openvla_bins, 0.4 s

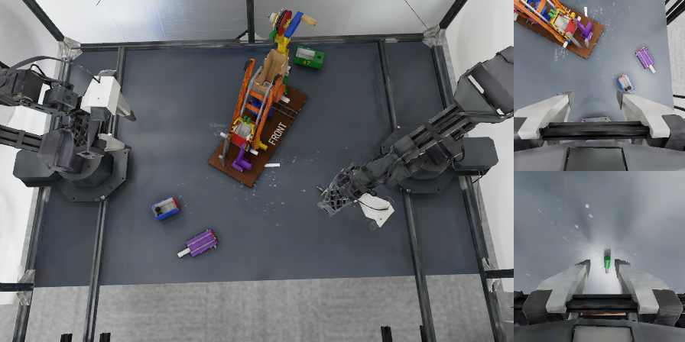R 211 58 959, -8 21 98, -66 72 -21, 34. L -275 -81 732, 52 28 81, -5 95 -30, 61. Camera 968, -1 -30 -95

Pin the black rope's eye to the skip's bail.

127 130 137 128 128 127 143 128 128 128 128 128 128 255
